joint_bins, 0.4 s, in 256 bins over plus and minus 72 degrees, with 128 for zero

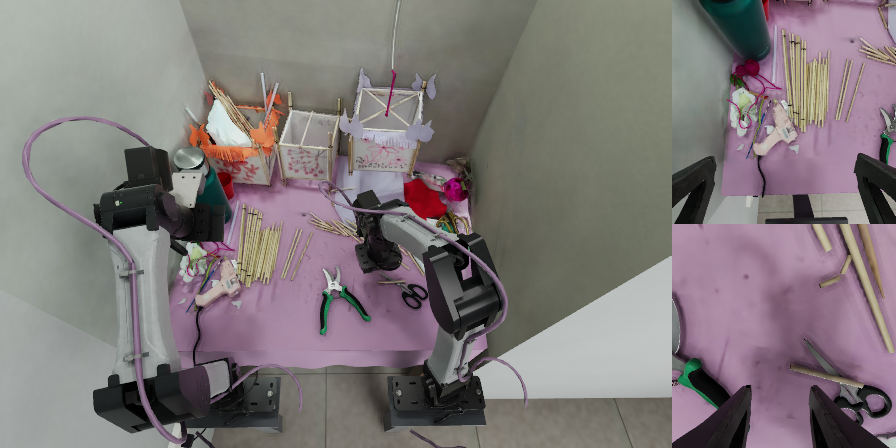R joints 23 104 69 -54 0 10, 293 -107 65, 0 -1 -100, 23 -97 1, 37. L joints 12 74 90 -79 5 12, 272 274 307, 45 0 -89, -2 -100 -1, 90. Camera -117 10 932, 53 -2 -85, -1 -100 1

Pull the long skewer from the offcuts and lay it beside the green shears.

108 136 137 127 128 72 108 128 128 128 128 128 128 255
